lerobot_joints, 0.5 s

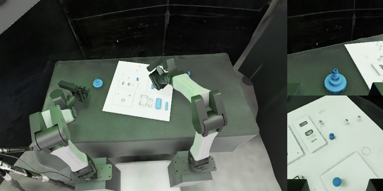R joints 13 104 74 -20 -19 -22, 427 -108 77, 51 46 -73, 67 -74 0, 26. L joints 20 101 39 48 44 11, 434 290 78, 89 -41 -19, -42 -91 0, 29. Camera -117 -12 889, 51 -2 -86, -7 -100 -2
{"right_j1.pos": 13.0, "right_j2.pos": 104.5, "right_j3.pos": 73.6, "right_j4.pos": -19.5, "right_j5.pos": -19.4, "right_j6.pos": -21.6, "right_grip.pos": 35, "left_j1.pos": 19.8, "left_j2.pos": 101.5, "left_j3.pos": 38.5, "left_j4.pos": 47.6, "left_j5.pos": 43.9, "left_j6.pos": 11.0, "left_grip.pos": 39}

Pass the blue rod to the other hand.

{"right_j1.pos": 14.2, "right_j2.pos": 108.4, "right_j3.pos": 74.6, "right_j4.pos": -14.9, "right_j5.pos": -18.8, "right_j6.pos": -20.0, "right_grip.pos": 35, "left_j1.pos": 19.8, "left_j2.pos": 101.5, "left_j3.pos": 38.5, "left_j4.pos": 47.6, "left_j5.pos": 43.9, "left_j6.pos": 11.0, "left_grip.pos": 39}
